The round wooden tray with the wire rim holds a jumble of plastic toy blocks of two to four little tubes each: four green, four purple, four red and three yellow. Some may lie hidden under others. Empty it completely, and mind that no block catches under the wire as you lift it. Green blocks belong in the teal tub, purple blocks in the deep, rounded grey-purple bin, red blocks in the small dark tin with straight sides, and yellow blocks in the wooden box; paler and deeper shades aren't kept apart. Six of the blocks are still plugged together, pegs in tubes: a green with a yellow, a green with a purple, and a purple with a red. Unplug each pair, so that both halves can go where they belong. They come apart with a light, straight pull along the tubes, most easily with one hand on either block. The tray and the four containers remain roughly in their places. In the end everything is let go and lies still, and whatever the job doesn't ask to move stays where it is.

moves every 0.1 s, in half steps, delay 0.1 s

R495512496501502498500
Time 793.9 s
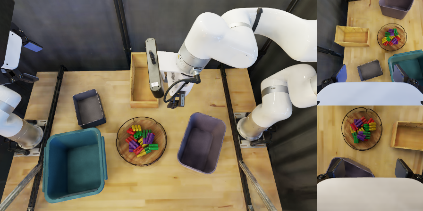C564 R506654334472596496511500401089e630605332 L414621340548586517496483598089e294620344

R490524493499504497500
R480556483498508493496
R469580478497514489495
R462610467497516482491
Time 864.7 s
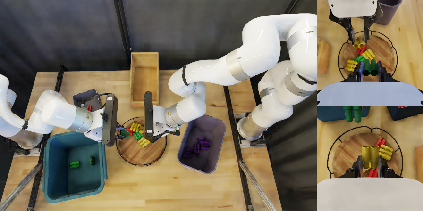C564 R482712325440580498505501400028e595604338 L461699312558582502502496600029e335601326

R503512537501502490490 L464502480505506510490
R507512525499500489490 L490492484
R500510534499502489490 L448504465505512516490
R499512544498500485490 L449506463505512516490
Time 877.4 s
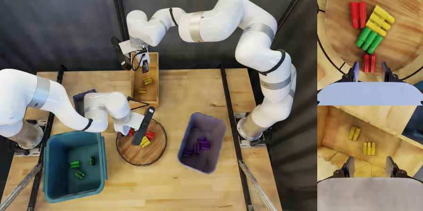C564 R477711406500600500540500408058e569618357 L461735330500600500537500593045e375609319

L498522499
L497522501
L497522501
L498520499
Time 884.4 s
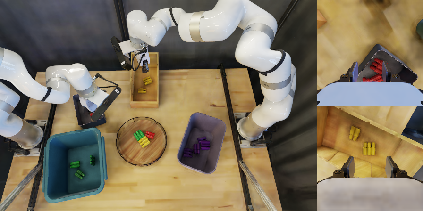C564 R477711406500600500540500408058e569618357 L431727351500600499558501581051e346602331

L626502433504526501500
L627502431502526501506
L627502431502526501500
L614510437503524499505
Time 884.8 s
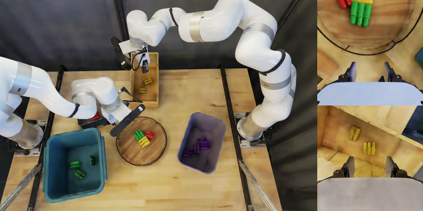C564 R477711406500600500540500408058e569618357 L456727337499600499572501569056e367606321

L597518445503520499500
L556526469502514501500
L528530486500512500500
L507520498
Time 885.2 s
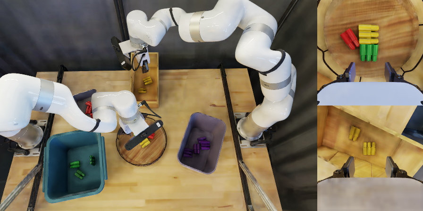C564 R477711406500600500540500408058e569618357 L470731329500600500580500560059e378612315

L501508498
hold
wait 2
L501506498
L500514500
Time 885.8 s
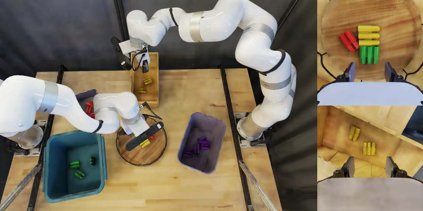C564 R477711406500600500540500408058e569618357 L470732329500600500580500560059e380613315

L500522500
L497522501
L498522499
L498522499
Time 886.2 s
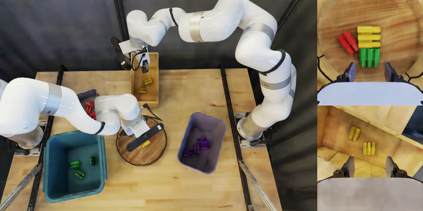C564 R477711406500600500540500408058e569618357 L470736329500600500580500560059e382614315

L498522499
L498522499
L498520499
L497512501
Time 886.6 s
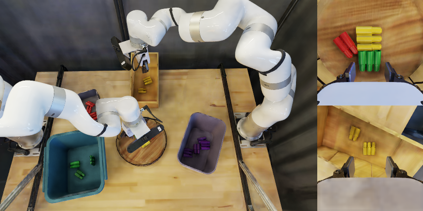C564 R477711406500600500540500408058e569618357 L470740329500600500580500560059e384615314

L497504501
hold
hold
hold
L500500500502500501460
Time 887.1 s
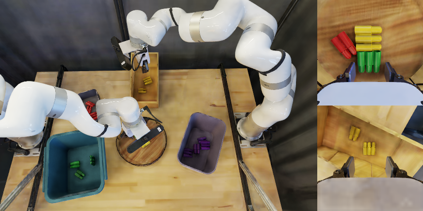C564 R477711406500600500540500408058e569618357 L470741329500600500580500560059e384616314

L500500500502500501460
L501500498500500500460
L500500500500500500460
L500500500500500500460
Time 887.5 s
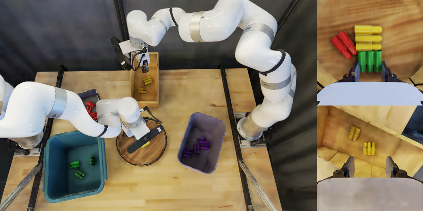C564 R477711406500600500540500408058e569618357 L470741329500600500580500560042e384616314

L500500500500500500460
L500488500
L500478500
L504456501
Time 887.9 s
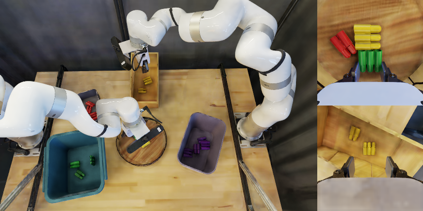C564 R477711406500600500540500408058e569618357 L469739329499600501580500560042e382615315

L504440499
L497418495
L488406490
L459406477
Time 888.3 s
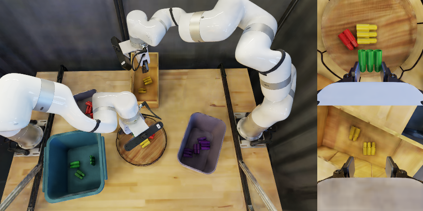C564 R477711406500600500540500408058e569618357 L468725328499600501580500559042e374610317

L431412466
L425430464498502499490
L436442469
L457462478
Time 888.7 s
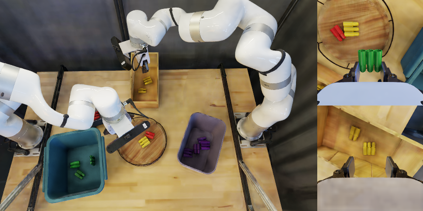C564 R477711406500600500540500408058e569618357 L454710322499600501580500560042e358603322

L474476483
L487490494
L497496497
hold
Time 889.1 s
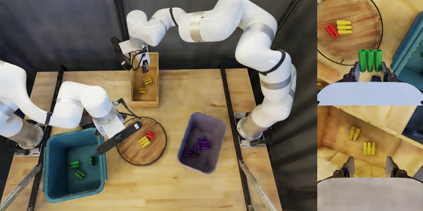C564 R477711406500600500540500408058e569618357 L451707321500600501581500559042e352602325

hold
L488502492
L475502486
L444504472498504499490
L422506463
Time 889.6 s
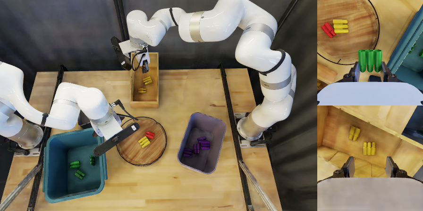C564 R477711406500600500540500408058e569618357 L445708318500600501581500559042e346602328

L392508449
L378508441
L373512437
L376514440
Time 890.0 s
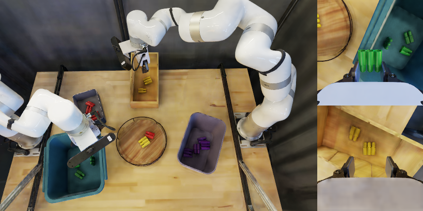C564 R477711406500600500540500408058e569618357 L422710307500600500581500559042e330603336

L395522452
L421526465501506498490
L457542482
L485552493
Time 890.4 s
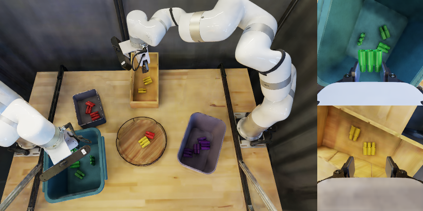C564 R477711406500600500540500408058e569618357 L407715299501600500582499557042e321605341

L491582501
L491604503
R502502488 L485600508502500507490
R502502473500498500500 L485582508502500507490
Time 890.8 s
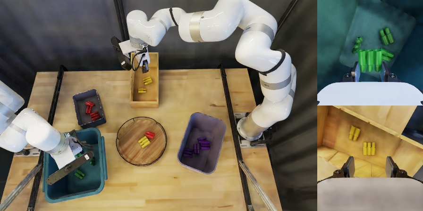C564 R477711405500600501539501408058e569617356 L406733299501600499582499557042e330602336

R502504440498494499500 L492554506
R502506415498494499500 L490538505
R501510383500492500500 L497518501502500501518
R504512367501490498500 L497508503502500501518
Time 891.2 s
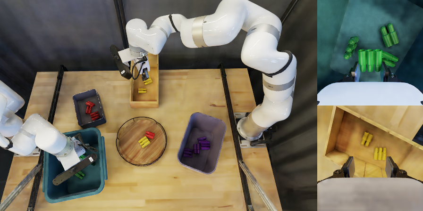C564 R477712389499600501543501410058e572614351 L406741299500600500582500557043e339601330

R507512358499488497500 L497502501500500500516
R506510361498488499500 L498500499500500500505
R505510363500488500500 L500490500
R506512361500488500500 L500478500
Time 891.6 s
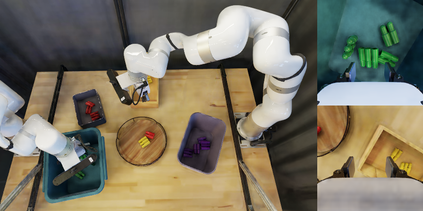C564 R477714360500600500549500413058e576611344 L405740300499600501582500557058e338601331

R506512361500490500500 L504450499
R505514363501490498500 L505430497
R505528365499488497500 L511402493
R503544371498488499500 L510386495
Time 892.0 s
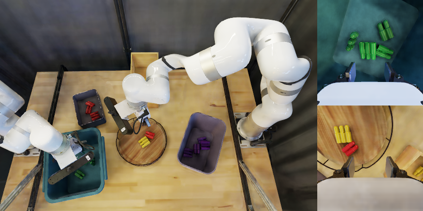C564 R478717331500600500555500417058e575611338 L403728300497600502582501557058e328603338

R505564405501488498500 L515390492497500495500
R505576437501488498500 L513408493497500495500
R506564475501494498500 L508440496
R507546492 L508460496
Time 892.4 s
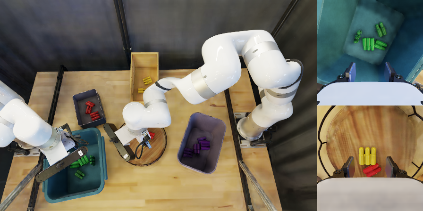C564 R478730316500600500561500421058e570613335 L405710300499600501582500557058e317607344

R503520499 L503482497
R504508499 L503494497
hold
hold
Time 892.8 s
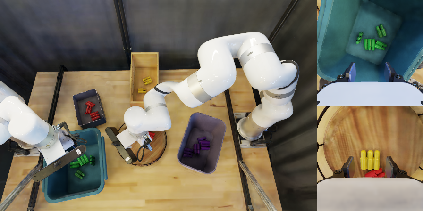C564 R479733316500600500561500421058e568615334 L406708299500600501582500557058e315608345

hold
R500508500
R500516500
R502522501
R502522501
R502522501
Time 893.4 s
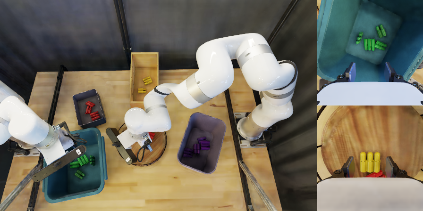C564 R478736316500600500561500421058e567616334 L405708299500600501582500557058e315608345

R502522501
R502522501
R502518501
R502510501
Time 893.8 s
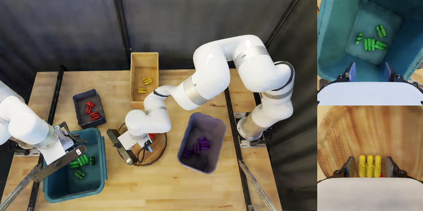C564 R478740316500600500561500421058e565617334 L405708299500600501582500557058e315608345

R502504501
hold
hold
R500500500498498499460
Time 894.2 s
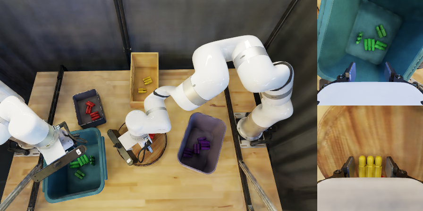C564 R478740316500600500561500421058e565617334 L405708299500600501582500557058e315608345

R500500500498498499460
R500502500500500500460
R500500500500500500460
R500500500500500500460
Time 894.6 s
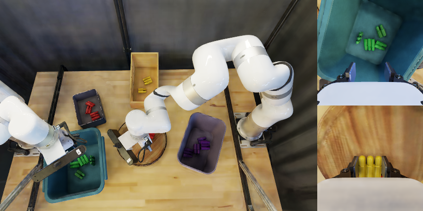C564 R478740316500600500562500421042e565617334 L405708299500600501582500557058e315608345

R500500500500500500460
R500490500
R500478500
R498456499
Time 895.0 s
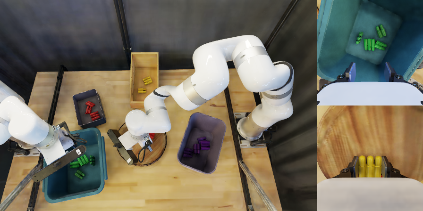C564 R479739316501600500562500421042e566616334 L405708299500600501582500557058e315608345

R496440499
R493420508
R494408519499502502490
R493404555499510504490
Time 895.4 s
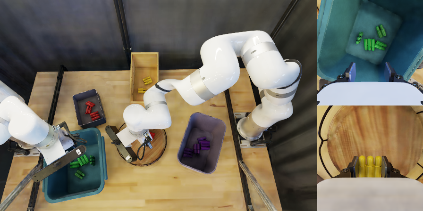C564 R479725318502600500561499421042e572612335 L405708299500600501582500557058e315608345

R494410580501514504490
R496428585501514503490
R495442570499512502490
R496462547500508500490
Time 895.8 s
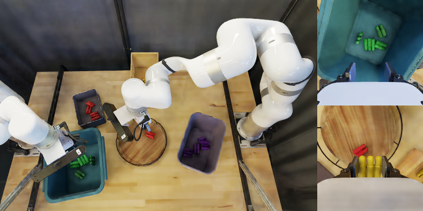C564 R479710333501600500554499416042e579609338 L405708299500600501582500557058e315608345

R497474530
R498488512
R498496506
hold
